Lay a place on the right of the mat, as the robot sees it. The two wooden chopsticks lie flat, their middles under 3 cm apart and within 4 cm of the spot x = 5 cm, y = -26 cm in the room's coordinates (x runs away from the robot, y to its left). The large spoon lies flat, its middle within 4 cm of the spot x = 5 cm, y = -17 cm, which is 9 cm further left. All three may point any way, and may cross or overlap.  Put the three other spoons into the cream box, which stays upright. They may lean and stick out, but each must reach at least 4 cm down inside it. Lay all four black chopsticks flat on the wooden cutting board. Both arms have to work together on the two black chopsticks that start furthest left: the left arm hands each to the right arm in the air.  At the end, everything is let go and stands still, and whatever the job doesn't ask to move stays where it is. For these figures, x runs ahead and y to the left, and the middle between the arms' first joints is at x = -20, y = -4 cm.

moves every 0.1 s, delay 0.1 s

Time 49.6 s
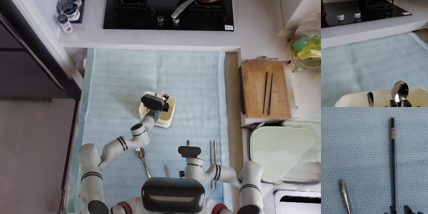C569 R532837289501600504600499495018e582760276 L503815378529567568592500461016e435748292

R499520502504501501500 L471469469492496503500
R500517501e502499501 L462479457489494504500
R500511500e501496505 L454496451486493504500
R500507501 L454505451485493504500
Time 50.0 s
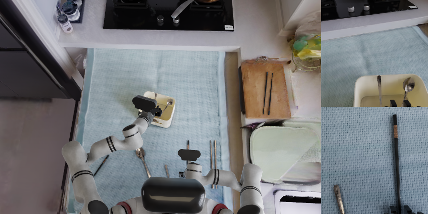C569 R531845290500600509600500494018e582762274 L491804364522577560594498467016e424742293

R500504500499500500491 L454515450484492505500e479502484
R500503499499500500491 L458517450485493504500e482506482
R501503499500500499495 L464521451486494503500
R501502499 L465521455488494503500
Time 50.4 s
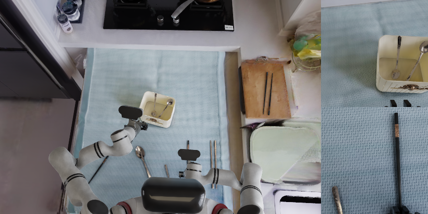C569 R531846290500600509600500494007e583761275 L474809345512589545597499477016e415741287

R501501499500500500493e501495506 L472518464491495502500
R502500499499500500494e502494508 L477516470493497502500
R502499499 L485511479496498501500
L489508485497499501500
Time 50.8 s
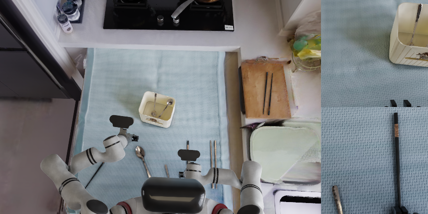C569 R531847290500600509600500495004e583760276 L463815332507593535598500483016e410741282

L494504492
L498502496
L500501498
L499501498
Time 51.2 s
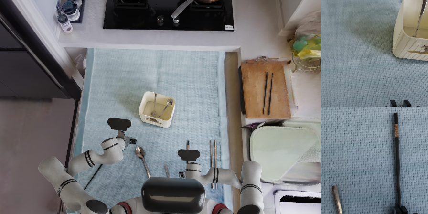C569 R531846290501600508600500495004e583760277 L461816330506594534599500483016e408741280

L499501498
L500501498
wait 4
R501491501
R502482502
R512471514502501500497
